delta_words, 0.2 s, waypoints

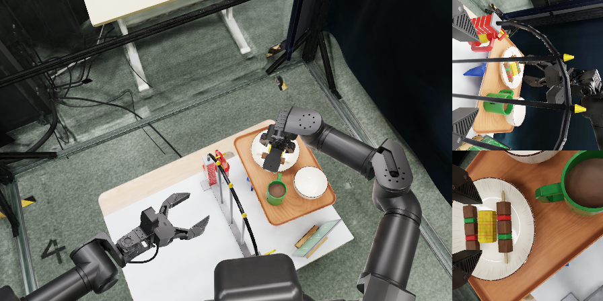R 157 1177 586, 8 97 25, -93 -1 36, 66. L -104 1083 338, 71 35 61, 65 0 -76, 90. Camera 1359, -2 90 44, 100 2 0

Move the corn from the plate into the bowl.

R right 1 down 3 near 1 tipaway 0 open 1 L right 0 tipaway 0 open 1
